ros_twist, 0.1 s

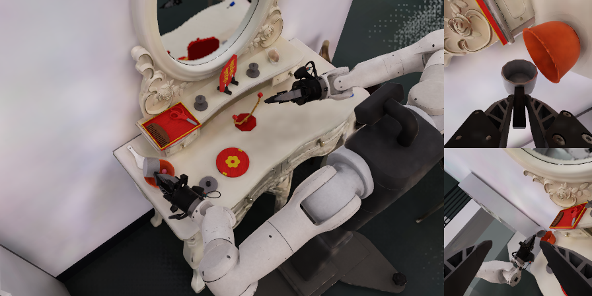R 358 6 410, 32 94 9, 59 -12 -80, 74. L 444 423 255, 98 20 -6, -15 50 -85, 16. Camera -124 614 1357, 41 -33 -85, -63 -77 0

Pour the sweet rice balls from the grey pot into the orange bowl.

right_twist: {linear: {x: 0.000, y: 0.000, z: 0.000}, angular: {x: 0.00, y: 0.00, z: 0.00}}
right_gripper: {position: 0.075}
left_twist: {linear: {x: 0.009, y: 0.027, z: -0.016}, angular: {x: -0.58, y: 0.30, z: 0.00}}
left_gripper: {position: 0.000}
